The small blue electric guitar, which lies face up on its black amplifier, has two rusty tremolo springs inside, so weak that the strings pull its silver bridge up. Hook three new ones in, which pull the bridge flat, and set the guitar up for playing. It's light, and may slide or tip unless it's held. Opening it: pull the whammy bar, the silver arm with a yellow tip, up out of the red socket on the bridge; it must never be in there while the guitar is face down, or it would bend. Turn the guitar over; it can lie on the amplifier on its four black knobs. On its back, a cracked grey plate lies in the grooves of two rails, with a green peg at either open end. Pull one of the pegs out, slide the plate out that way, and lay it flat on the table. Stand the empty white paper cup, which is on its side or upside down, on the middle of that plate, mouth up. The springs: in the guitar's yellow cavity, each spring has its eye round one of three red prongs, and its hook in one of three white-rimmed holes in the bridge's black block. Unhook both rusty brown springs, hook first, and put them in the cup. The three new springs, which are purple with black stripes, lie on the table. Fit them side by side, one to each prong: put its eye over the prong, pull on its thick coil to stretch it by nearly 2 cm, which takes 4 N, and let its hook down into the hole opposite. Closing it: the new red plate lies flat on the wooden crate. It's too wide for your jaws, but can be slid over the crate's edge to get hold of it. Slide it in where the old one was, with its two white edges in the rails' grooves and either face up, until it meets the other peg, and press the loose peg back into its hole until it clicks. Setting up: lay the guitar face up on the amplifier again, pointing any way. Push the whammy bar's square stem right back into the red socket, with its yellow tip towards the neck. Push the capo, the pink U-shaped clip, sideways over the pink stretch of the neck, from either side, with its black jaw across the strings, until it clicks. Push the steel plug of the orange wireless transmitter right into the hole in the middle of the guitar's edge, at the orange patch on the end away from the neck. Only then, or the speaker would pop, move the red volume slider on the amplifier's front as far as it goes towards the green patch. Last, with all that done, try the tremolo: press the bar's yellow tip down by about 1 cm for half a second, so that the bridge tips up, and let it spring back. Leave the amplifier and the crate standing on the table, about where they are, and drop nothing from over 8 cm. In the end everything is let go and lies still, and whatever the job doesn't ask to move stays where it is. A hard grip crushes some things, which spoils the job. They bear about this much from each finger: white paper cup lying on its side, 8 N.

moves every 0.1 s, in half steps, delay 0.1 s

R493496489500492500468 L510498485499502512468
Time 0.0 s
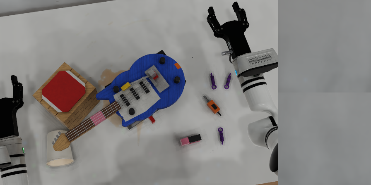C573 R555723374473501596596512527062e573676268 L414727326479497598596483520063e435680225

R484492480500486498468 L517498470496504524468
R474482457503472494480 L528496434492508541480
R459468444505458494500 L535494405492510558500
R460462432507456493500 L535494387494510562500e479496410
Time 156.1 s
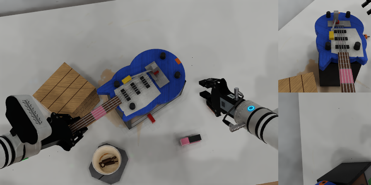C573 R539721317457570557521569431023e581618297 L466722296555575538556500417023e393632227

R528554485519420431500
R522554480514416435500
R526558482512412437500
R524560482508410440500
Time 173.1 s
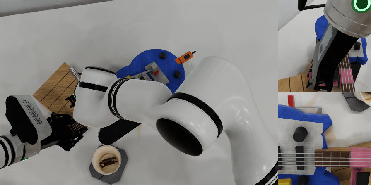C573 R467724316480594528418500443016e517608275 L466722296555575538556500417023e393632227

hold
R502500498
hold
R505500494500502500490
R505500494
R505500492
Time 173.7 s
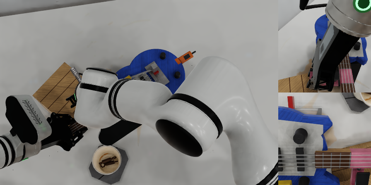C573 R467724316480594529417500444016e517607275 L466722296555575538556500417023e393632227

R505500492
R505500492
R507500493
R507500491
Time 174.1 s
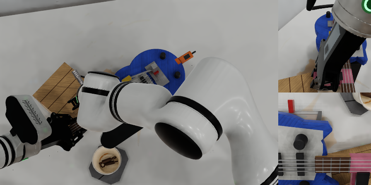C573 R468724315480594529417500444016e516606274 L466722296555575538556500417023e393632227

R507500489
R510500485
R512500481
R512500481
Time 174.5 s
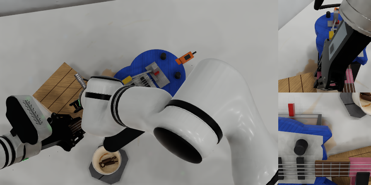C573 R469724313480593529417499444016e516604273 L466722296555575538556500417023e393632227

R512500481
R512500483
R512502483
R509502487
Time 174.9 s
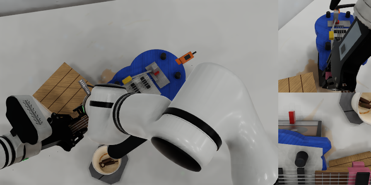C573 R471724310480594529417499444016e515602270 L466722296555575538556500417023e393632227

R509502487
R507502491
R505502494
R504504496
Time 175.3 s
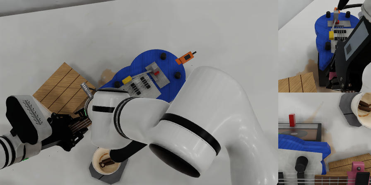C573 R472724308479593529417499444016e514601269 L466722296555575538556500417023e393632227

R504504496
R504502496
R504502496
R504502496
R504502496
R504502496
R504502496
R504502496
R504502496
R504502496
R504502496500500498514 L500500502500500500514
R504502496500500498512 L500500502500500500514
R502504498500500498510 L500498500500500500512
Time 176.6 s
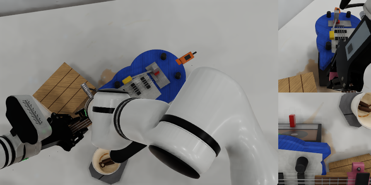C573 R473724308480594529417500444021e514601269 L466722296555575538557500418029e393632227

L504498496
R496498502
R496498502
R498498502
R496484504 L500486498
R498468504 L500474500
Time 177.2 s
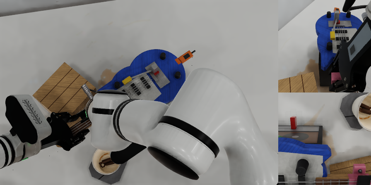C573 R473724308481594529417500444027e514601269 L466722296555575538556500417036e393631227

R504452500495508506500 L495460493
R513444495491516509500 L492452483
R536448481476540520500 L495460453
R556456465461560528500 L499474426502498502500
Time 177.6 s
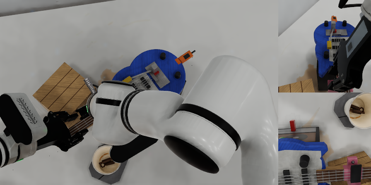C573 R475716306478594525412493452027e520593271 L467713294556574538556500417036e392625225

R574476459457570530500 L507500426
R579490455457574528500 L515514447500500502500
R583512452459574524500 L515512473
R581526456462576522500 L510514483
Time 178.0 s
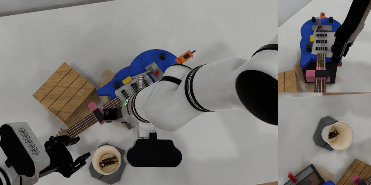C573 R489712296468594510406467506027e537586281 L469713281555575538557500418036e390618220

R574542465462580522500 L503510490
R567552476464584523500 L503504494
R553560487465590525500
R543564496467594525500e563610550
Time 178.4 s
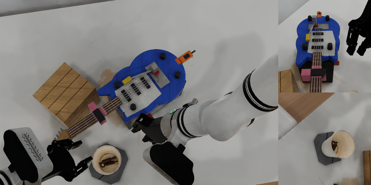C573 R502720290456589508434461564027e554597293 L469714279555575538556501417036e390621219

R536568505475594528500e557634536
R522568498483582530500
R525570494483582534500
R522568498488580537500
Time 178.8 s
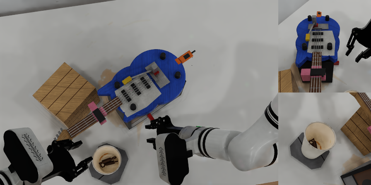C573 R507733293447580527497466594027e569625298 L469715279555575538556500417036e390621219

R518562498492574541500
R515556495496568544500
R508548501499564548500e561644367
R500542504501558550500e536622359
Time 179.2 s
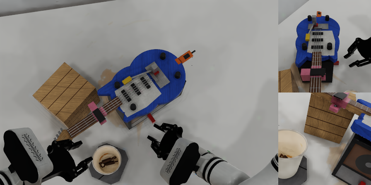C573 R509743296444563554553478582027e583659284 L469715279555575538557500417036e390621219

R502536504502546544500
R495524506504536539500
R494512503504522524500
R492506499503512512500
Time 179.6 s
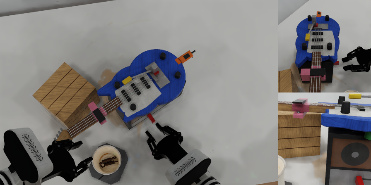C573 R509749298447545572580498560027e585676262 L469715279555575538557500417036e390621219

R496502500501506506500
hold
hold
hold
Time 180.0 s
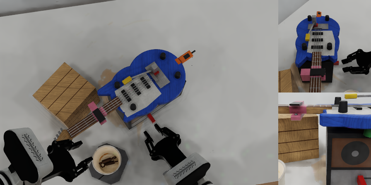C573 R508749298448542574582500557027e583678259 L469715279555575538557500417036e390621219

R498500502500500500474
R498502504500500500474
R495504508502502500486
R491504509
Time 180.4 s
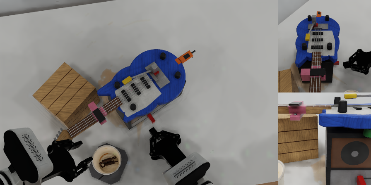C573 R508749299449542575582500557000e583679259 L469715279555575538557500417036e390621219

R489504507
R491506507
R489508513
R486510519500500498500
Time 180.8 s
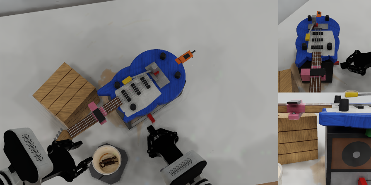C573 R507751301449541575583500556000e581679258 L469715279555575538557500417036e390621219

R494508522
R502506522e506498501
R518504524e516494502
R532504521
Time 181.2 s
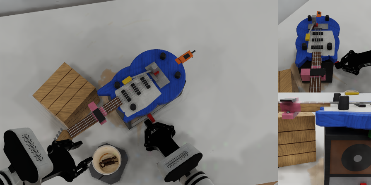C573 R506752305449541575583500556000e581679259 L469715279555575538557500417036e390621219

R538504524
R534500523
R532500521
R528500519
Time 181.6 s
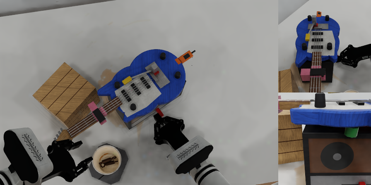C573 R512752309449542576583500556000e584677261 L469715279555575538557500417036e390621219

R521500514
R515500510
R509500507
R507500507
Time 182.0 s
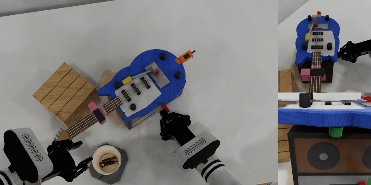C573 R516752312450542576583500556000e587675263 L469715279555575538557500418036e390621219

R506500503
R504500502
R504500502
R504500502
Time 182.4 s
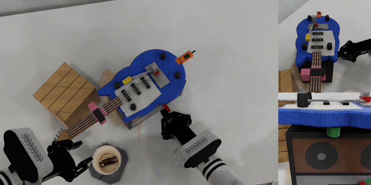C573 R516752312449542575583500556000e587675263 L469715279555575538557500418036e390621219

R504500502
R504500502
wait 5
R501498494 L509498515500498500465
R497496488 L517494530498494502465
R505490474 L538486560496488504478
R514484463 L555482580495482506500
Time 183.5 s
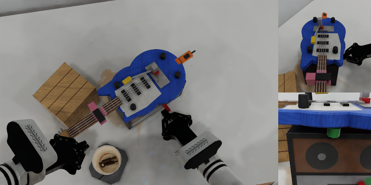C573 R517751311450542576583499556000e588675263 L471714285552576539561499421001e392626222

R511488467 L569480595497482506500
R506492478 L573484598497482506500
R497496486 L572488603499482506500
R493498491 L574490602498482504500
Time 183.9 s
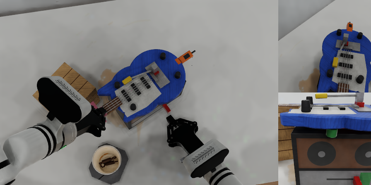C573 R520749307450542576583499555000e591674261 L481711304541580544574499433000e401639241

R493500493 L566494589498484504500
R493500493 L559498576500488504500
R493500493 L540500548500492502500
R493500493 L526498527
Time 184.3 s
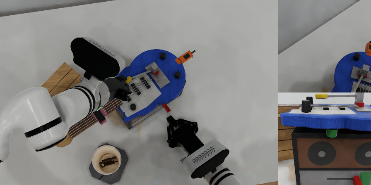C573 R520749307450542576583499555000e591674261 L492711322533582547582500443000e416642258

R494500495 L511500511
R494500495 L506498505
R494500495 L504496502
R496500498 L502496502
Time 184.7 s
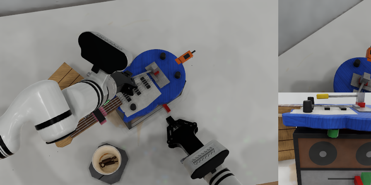C573 R519749306450542576583499556000e591674261 L494712324533582547582500443000e420642260

hold
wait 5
L498506500500498500500
L498512500
L498520498500498502500
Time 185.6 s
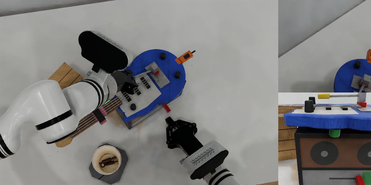C573 R519749306449542575583499556000e591675261 L494712324533582548583500444000e420643261

L500524498
L500522498
L500520498
L498516500
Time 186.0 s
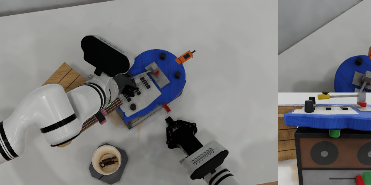C573 R519749306449542575583499556000e591675261 L494715324532582548583501444000e421645260

L498514498
L498510498
L498508498
L498506498
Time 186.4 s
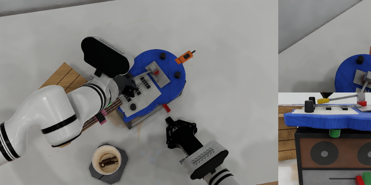C573 R519749306449542575583499556000e591675261 L494717324532582548583501444000e421646260

L498504498
L498504498
L498504498
L498504498
L498504498
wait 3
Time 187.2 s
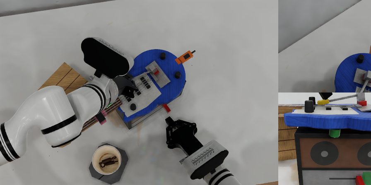C573 R519749306449542575583499556000e591675261 L494717324532582548583501444000e421646260

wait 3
L500494500
L502488500
L502478500
L502472502498500500500
L500472504
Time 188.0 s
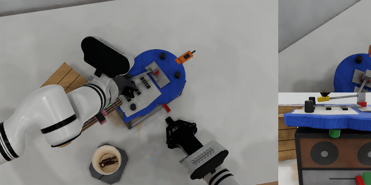C573 R519749306449542575583499556000e591675261 L494715323531582547583500444000e421645260

L499472506
L502482504
L502490504
L502494504
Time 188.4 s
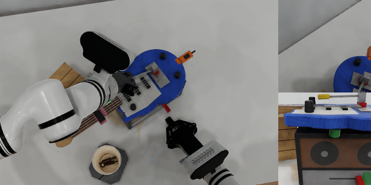C573 R519749306449542575583499556000e591675261 L494712323531583547583500444000e421642261

L502494504
L502494504
L502494504
L502494504
L502496502
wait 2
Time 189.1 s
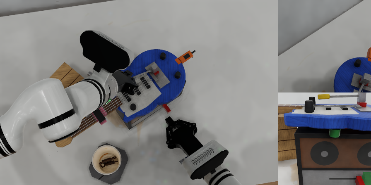C573 R519749306449542575583499556000e591675261 L494712324531583547583500444000e420641261

hold
L496484496500500500540
L493470489500500500540
L486454483502500500530
L480444478502500502510
L481458486
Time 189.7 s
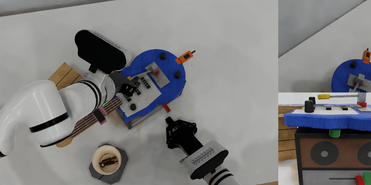C573 R519749306449542575583499556000e591675261 L493704321532582547583500444039e418638261

L487476493
L492492495
L498498498
hold
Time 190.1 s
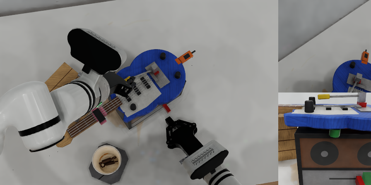C573 R519749306449542575583499556000e591674261 L491699319531582548583501444039e416634261

hold
R503492494500500500540
R507482491500500500540
R513472485500502500530
R518468482500502500511
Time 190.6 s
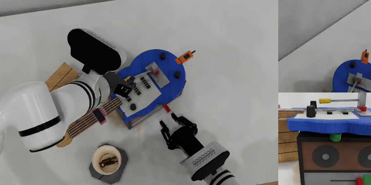C573 R519746305449542575583500556034e592674261 L491699319531582548583501444039e416634261

R513478485
R511486493
R507494495
R504500496
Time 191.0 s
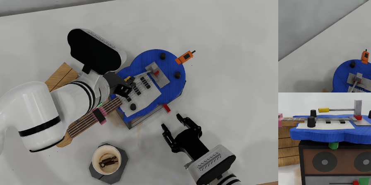C573 R521742302449542576583500556040e595672261 L491699319531582548583501444039e416634261

R504502498
hold
hold
hold
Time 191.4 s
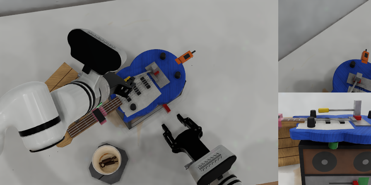C573 R521742302449542576583500556040e596672261 L491700319531582548583501444039e416634261

hold
hold
hold
hold
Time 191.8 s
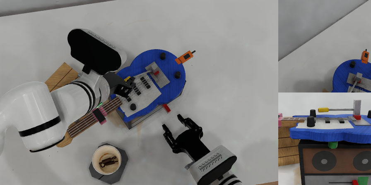C573 R522742302450542576583500556040e596672261 L491700319531582548583501444039e416634261

hold
hold
hold
hold
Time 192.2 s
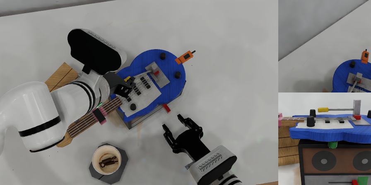C573 R522742302450542576583500555040e596672261 L491700319531582548583501444039e416634261

done
